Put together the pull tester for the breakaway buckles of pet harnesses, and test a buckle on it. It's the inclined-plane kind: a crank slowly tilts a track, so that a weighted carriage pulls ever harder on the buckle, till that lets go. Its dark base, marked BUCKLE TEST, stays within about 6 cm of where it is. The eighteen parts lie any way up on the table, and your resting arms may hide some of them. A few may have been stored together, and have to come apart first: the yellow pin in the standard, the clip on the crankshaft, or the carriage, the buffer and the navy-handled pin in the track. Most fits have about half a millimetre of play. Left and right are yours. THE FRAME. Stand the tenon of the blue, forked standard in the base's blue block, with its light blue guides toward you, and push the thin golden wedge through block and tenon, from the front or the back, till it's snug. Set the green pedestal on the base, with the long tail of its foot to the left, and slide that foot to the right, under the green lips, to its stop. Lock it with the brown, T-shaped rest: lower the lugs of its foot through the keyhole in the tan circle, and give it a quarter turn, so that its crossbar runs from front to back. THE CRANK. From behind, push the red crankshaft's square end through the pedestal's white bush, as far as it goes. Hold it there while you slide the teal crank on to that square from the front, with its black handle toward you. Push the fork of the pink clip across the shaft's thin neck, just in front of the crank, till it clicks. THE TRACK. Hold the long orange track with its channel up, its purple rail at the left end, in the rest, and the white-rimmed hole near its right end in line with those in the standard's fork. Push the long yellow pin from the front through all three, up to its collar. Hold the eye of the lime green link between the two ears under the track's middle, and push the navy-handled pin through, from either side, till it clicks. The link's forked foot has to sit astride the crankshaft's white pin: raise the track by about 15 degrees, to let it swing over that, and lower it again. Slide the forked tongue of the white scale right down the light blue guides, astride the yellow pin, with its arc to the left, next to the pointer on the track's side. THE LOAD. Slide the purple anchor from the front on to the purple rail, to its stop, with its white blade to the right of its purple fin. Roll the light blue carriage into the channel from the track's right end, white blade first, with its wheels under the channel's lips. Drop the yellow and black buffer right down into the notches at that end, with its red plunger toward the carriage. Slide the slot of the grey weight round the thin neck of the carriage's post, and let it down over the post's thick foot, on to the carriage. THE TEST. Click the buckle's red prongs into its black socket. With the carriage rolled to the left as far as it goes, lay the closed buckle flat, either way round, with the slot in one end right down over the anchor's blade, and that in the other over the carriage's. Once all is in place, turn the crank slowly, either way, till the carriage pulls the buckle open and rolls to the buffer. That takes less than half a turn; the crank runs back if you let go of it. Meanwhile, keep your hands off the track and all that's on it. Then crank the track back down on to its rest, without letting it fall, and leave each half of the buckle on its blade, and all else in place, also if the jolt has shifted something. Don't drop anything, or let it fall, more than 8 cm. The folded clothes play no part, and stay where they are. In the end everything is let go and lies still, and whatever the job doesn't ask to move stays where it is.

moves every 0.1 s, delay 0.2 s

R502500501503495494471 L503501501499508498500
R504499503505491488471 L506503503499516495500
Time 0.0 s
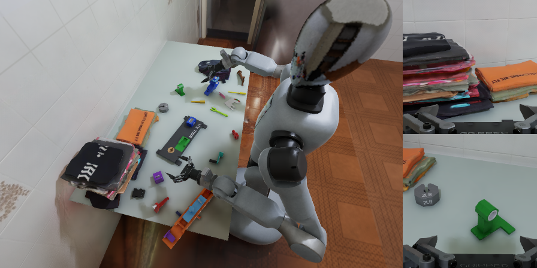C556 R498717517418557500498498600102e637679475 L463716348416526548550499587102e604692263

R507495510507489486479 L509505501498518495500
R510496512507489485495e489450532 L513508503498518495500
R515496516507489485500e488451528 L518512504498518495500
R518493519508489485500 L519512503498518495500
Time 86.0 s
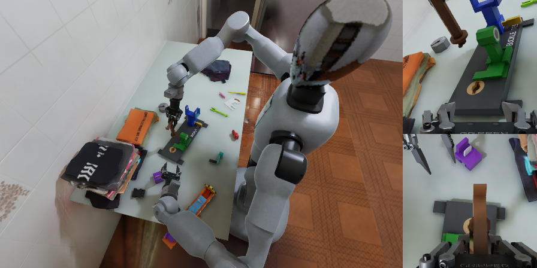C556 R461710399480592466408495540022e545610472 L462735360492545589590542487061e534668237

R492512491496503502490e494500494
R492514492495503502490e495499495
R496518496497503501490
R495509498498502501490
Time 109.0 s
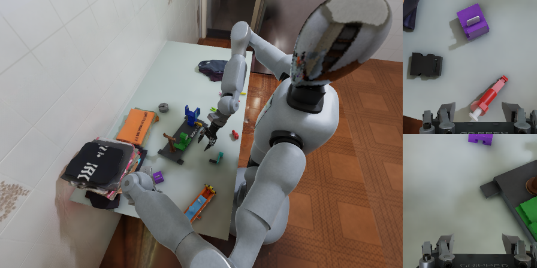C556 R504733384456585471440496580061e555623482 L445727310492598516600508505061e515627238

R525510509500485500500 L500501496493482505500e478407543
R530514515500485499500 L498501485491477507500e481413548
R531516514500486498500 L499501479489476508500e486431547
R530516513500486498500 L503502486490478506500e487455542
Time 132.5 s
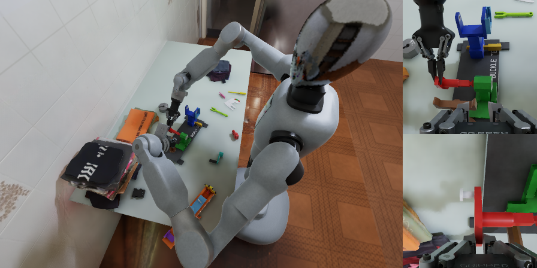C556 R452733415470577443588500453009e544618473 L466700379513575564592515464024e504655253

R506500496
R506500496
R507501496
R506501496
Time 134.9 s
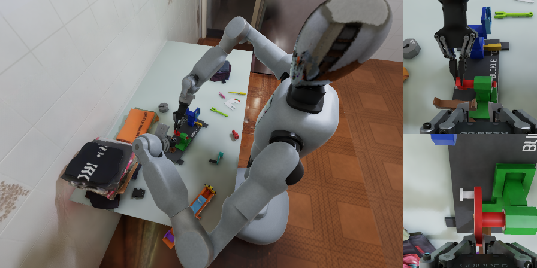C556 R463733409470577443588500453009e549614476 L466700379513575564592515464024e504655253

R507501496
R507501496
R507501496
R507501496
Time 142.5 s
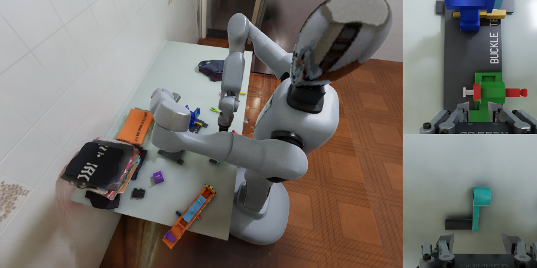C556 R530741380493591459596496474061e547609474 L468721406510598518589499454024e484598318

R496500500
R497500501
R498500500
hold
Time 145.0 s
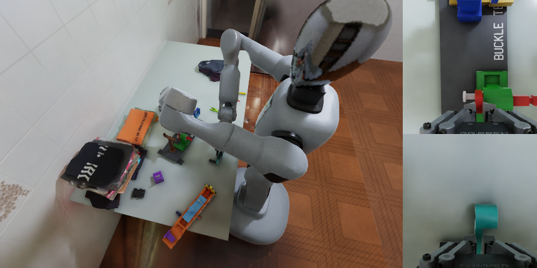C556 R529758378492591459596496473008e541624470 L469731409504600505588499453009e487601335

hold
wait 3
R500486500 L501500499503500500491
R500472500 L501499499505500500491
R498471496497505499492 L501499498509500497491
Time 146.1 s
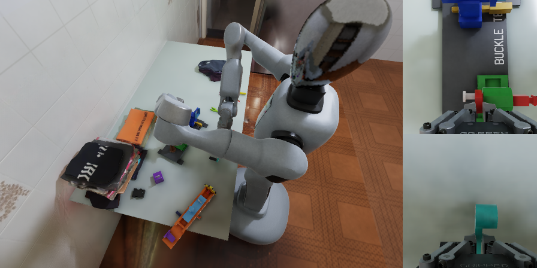C556 R529749377493589456593490464008e545619474 L469731408508598519588502452009e483602323

R495493493492516494492 L500500498512500494491
R493493493493516494492 L500501498512500494491
R493493495493517493492 L500501498512500493491
R492493496493516494492e517515513 L500500499507499496491
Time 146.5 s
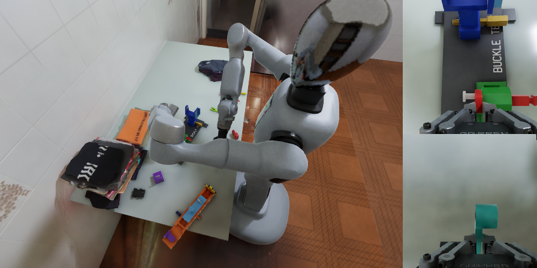C556 R528746374491585448581476446008e551623480 L469731407517592535588502452009e481606311

R491495497493516494492e518516513
R490495497493517493492
R488495499493517493492
R488495500493517494492
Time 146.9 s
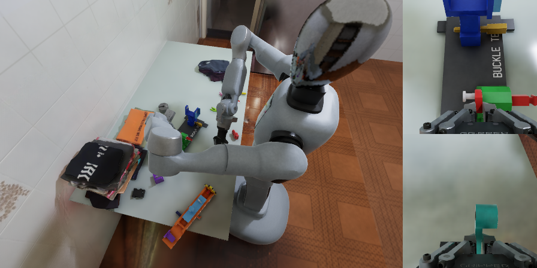C556 R526743372487581443563462432008e557628484 L468731407520588543588502453009e480609305

R488496501493517494492
R488497502494516493492
R487497503494516493492
R485497504494517494492
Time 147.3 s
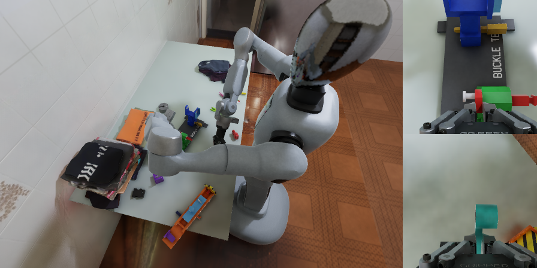C556 R522742372482577439540449424008e562633487 L468731407520588543588502453009e480609305

R487498505494517493492
R487498505494517493492
R486498506495517493492
R487499506495516493492
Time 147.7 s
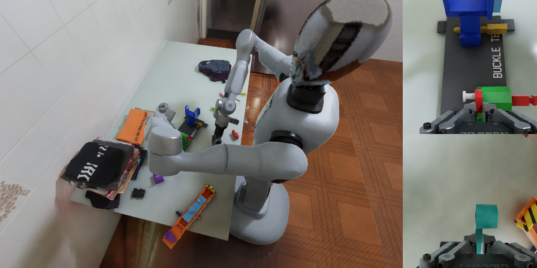C556 R517741373475574438515439422008e566636489 L469731407520588543588502453009e480609306

R486499507495516493492e514514505
R487500509495517493492e515514505
R487499508494517493492
R488500509494516492492
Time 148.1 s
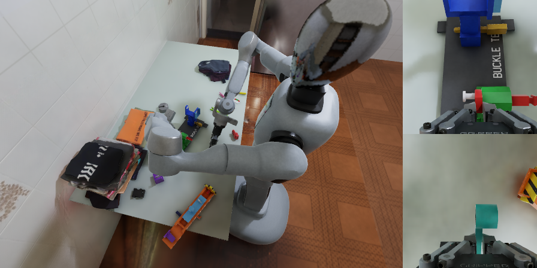C556 R512741375469573439489434426008e570640491 L469731407520588543588502453009e480609306

R488501510495516492492
R488501511496517492492
R489501510495516492492
R490501510495516491492
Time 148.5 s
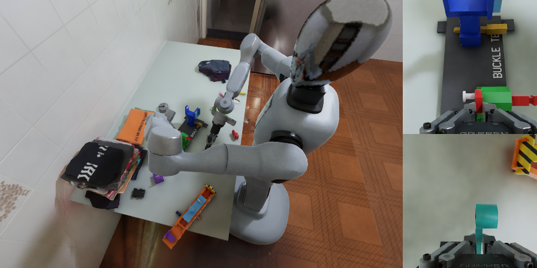C556 R508741379464572441464431437008e574643492 L469731407520588543588502453009e480609306

R490502511495516491492
R490501510495516492492e510511501
R491502512495516491492e511511501
R493502511495515490492
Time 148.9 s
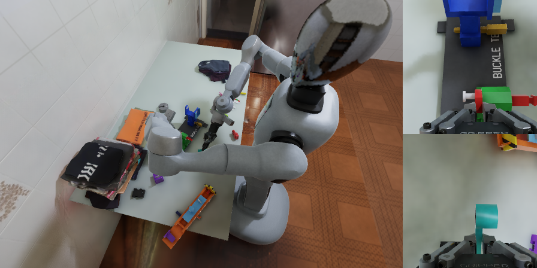C556 R505741382460573445442433453008e576646492 L469731407520588543588502453009e480609306

R492502511495516491492
R493502511495516491492
R495503510495515490492
R495503511495514490492
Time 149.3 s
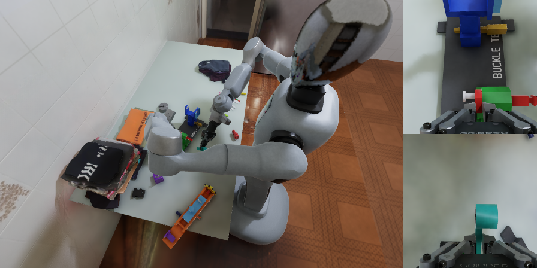C556 R502742386459575448425440473008e579649492 L469731407520588543588502453009e480609306

R496503510495515489492
R497503511495515489492
R497502509495514490492
R498503509494514489492
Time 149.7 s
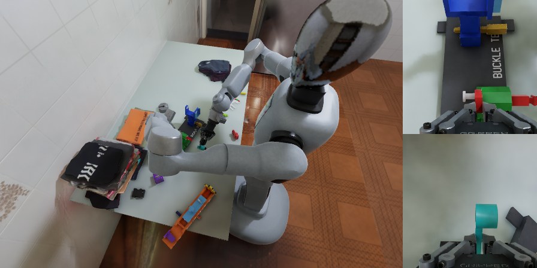C556 R501744389461578451412452495008e581651492 L469731407520588543588502453009e480609306

R499502508494514489492
R499502509494514489492
R499502507494513489492
R499502507494513488492
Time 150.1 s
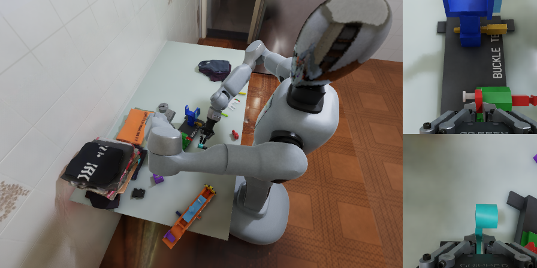C556 R501745392464580451407468517008e583654492 L469731407520588543588502453009e480609306

R501501506493513488492
R501500505493513489492
R502501506493513488492
R496500506496508493492
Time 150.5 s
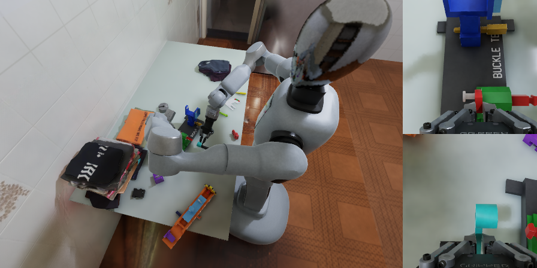C556 R502745394469581450408487537008e585656492 L469731407520588543588502453009e480609306

R492501507499503498492
R493500506500502499492
R493499505499502499492e491491501
R492499505e490488501
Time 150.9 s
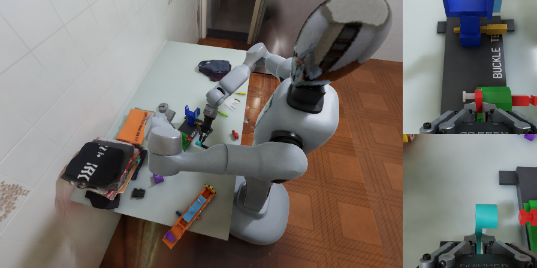C556 R501746396471581448411497546008e585657492 L469731407520588543588502453009e480609306

R492500507501501499492
R495500504
R497500502
hold
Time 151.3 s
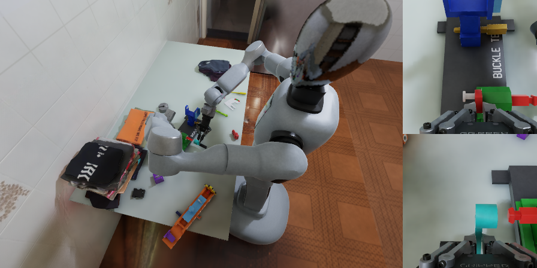C556 R498745397471581448412499548008e583654492 L469731407520588543588502453009e480609306

hold
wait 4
R498499500499499500492
R495499501498498501492
R493500503
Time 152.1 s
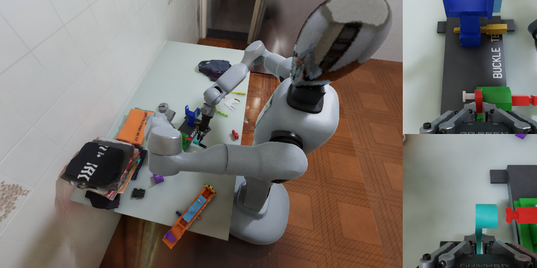C556 R497745397472581448412500548008e582654492 L469731407520588543588502453009e480609306

R494501505
R496500503e494491501
R496500502e493490501
R497500503
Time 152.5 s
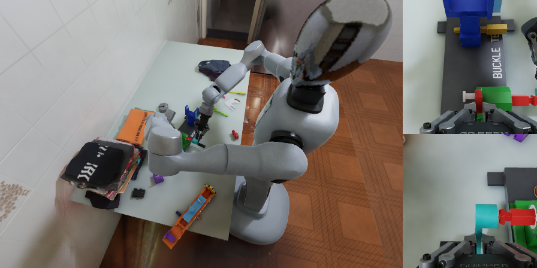C556 R495745398472580446411500546008e581654492 L469731407520588543588502453009e480609306

R497500502
R496500503
R494500503
R495500503e494493500
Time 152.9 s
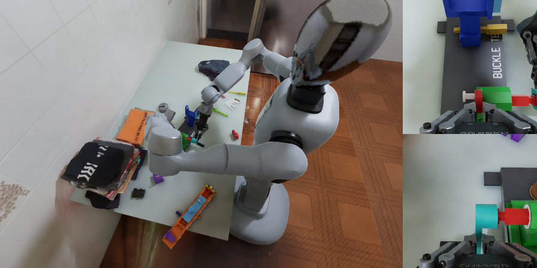C556 R494745399472580447411499546008e580651492 L469731407520588543588502453009e480609306

R494500503e493491500
R493500504
R494500503
R495500503
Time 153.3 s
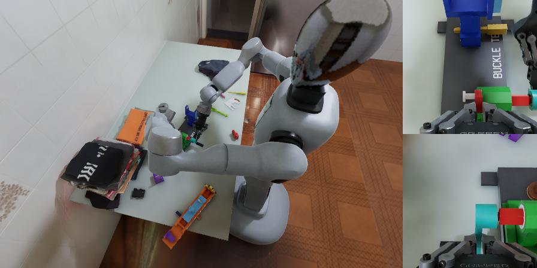C556 R492745400472580447411500546008e578649492 L469731407520588543588502453009e480609306

R494499503
R495499503
R495500503
R494500504e494493499
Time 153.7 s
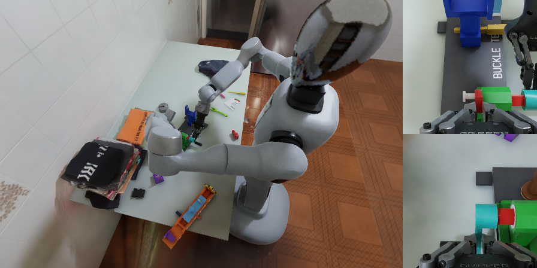C556 R490745401472580447411500546008e576649491 L469731407520588543588502453009e480609306

R494499503e493491500
R494499504
R492500505
R492499505
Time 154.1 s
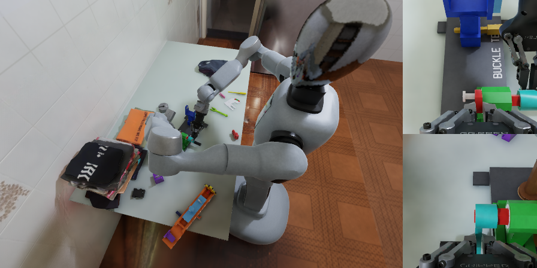C556 R489745402472580446411500546008e574647491 L469731407520588543588502453009e480609306

R492499505
R500500500500500500492
hold
hold
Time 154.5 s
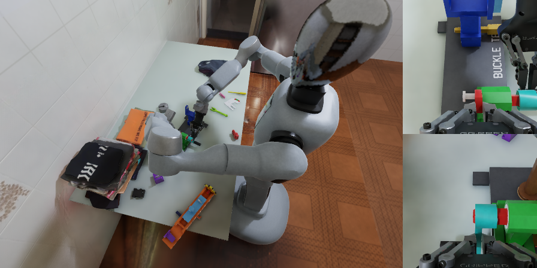C556 R489745402473580446411501545008e574647491 L468731407520588543588502453009e480609306

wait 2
R499499501501501501492
R498499502
R497499502
R496500503
R494500504
R495500503e494494499
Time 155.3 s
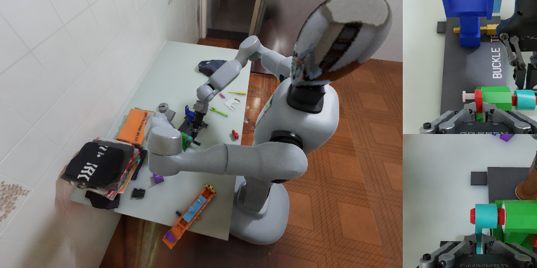C556 R488745402472580447411500546008e574646491 L469731407521588543588502453009e480609306

R496500502e494493499
R497500502
R497500502
R497499502
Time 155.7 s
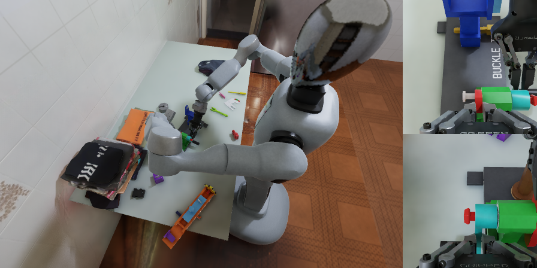C556 R486745403472580447411500546008e572645491 L469731407520588543588502453009e480609306

R497499502
R497499502
R497499502
R497499502
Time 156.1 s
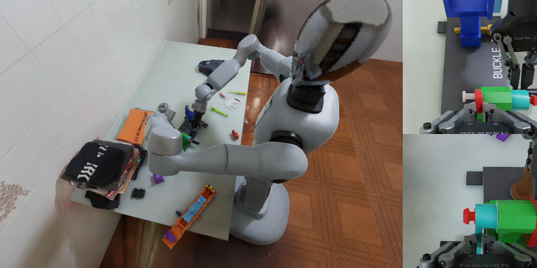C556 R486745403473580446411500546008e572645491 L469731407520588543588502453009e480609306

R497499502
R497500502
R497500502
R497499502
R498499502
R499500501 L500500500500500500514
R500500500 L500500500500500500511
R500500500500500500514 L500500500500500500509
R501501500500500500511
R501501499500500500508
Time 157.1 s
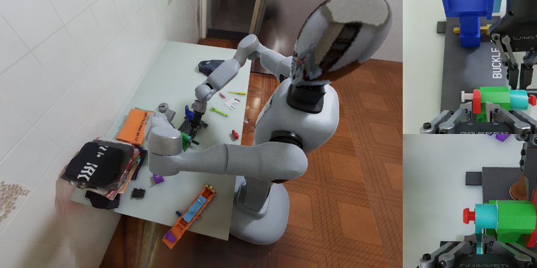C556 R486745403472580447411500546008e572645491 L469731407520588543588502453019e480609306

R502501498
R503501498
R503501498
R503501498
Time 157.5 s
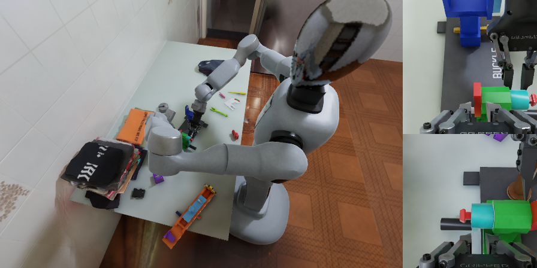C556 R485745404472580447411500546018e572645491 L469731407520588543588502453019e480609306

R502501499
hold
R505489508 L497488494
R509477516 L494475487
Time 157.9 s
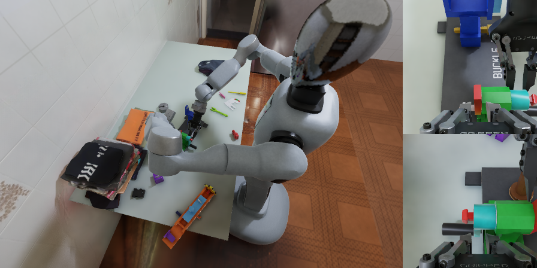C556 R486745403472580447411500546018e572644491 L469731407520588543588502453019e480609305

R506468515500498502500 L492468484
R505467507500496504500 L495469484500501500500
R506465500499493509540 L500471483500502499540
R507464496498491512540 L501471482500501499540e507490475
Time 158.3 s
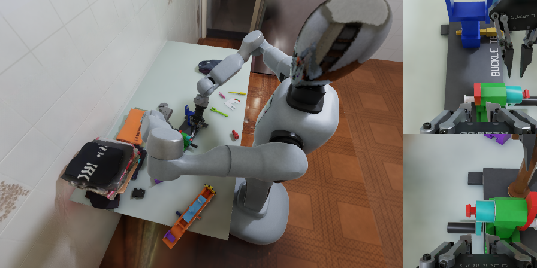C556 R489737408473580446410499544018e578640494 L467722402521588543588502453019e482604299

R511465500499492512533 L503473479500501500540e508492471
R512466506501493513515 L504473478500502500540
R514471514503495513505 L505476475500502499528
R516475519504496513500 L504479472500501499515
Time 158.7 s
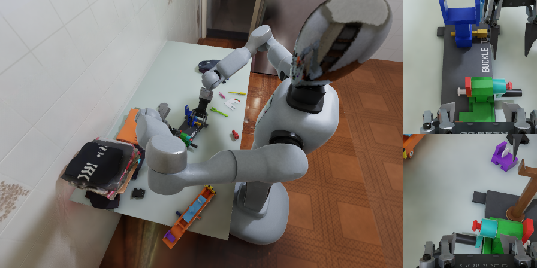C556 R493723408467574442407485534058e588635497 L467710394522588542587501451067e486599289

R518483524506497511500 L505484469500501499500
R519488527507498510500 L506485470500502500500
R519493529508499508500e545501497 L506488468
R519497530508499507500e543502495 L505489467500502499500e513507466
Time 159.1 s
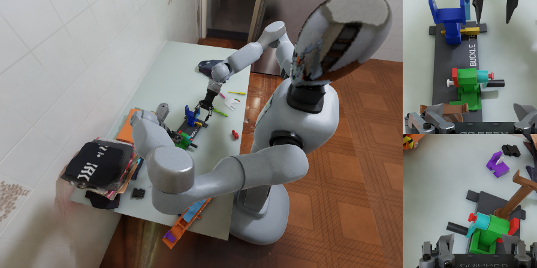C556 R499715417457572445410466527061e605632498 L469702383524588542586501450089e491595278

R518500529508499506500 L505493466e513511466
R518503529509500505500 L504495468
R519505529509500504500 L505497467500502500500
R519506528509500504500 L504500466
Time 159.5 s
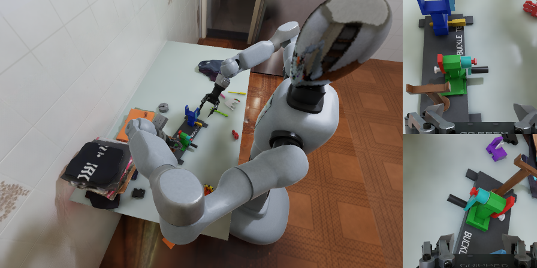C556 R506714430451573453413454520061e622631497 L471699369525588541585500448089e496597265

R518508529510500503500 L503502465500501499500
R518509528509500502500 L504504465500501499500
R518511528509499502500 L503506466e516519473
R519512528510499502500 L503508467500502500500e516521474
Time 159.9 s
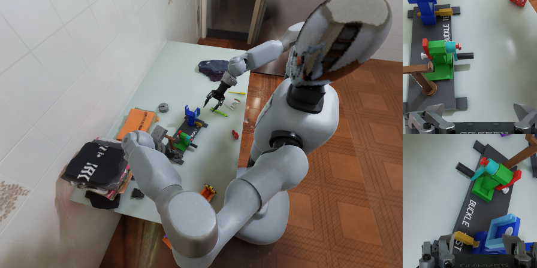C556 R513717443447577464416447512061e634630494 L472699355526588540584500446089e503600255

R518513527510500501500 L503509469
R518513527510500500500 L503510469501501499500
R518513527510499500500 L502512468
R519513527511499500500 L501513468500501499500
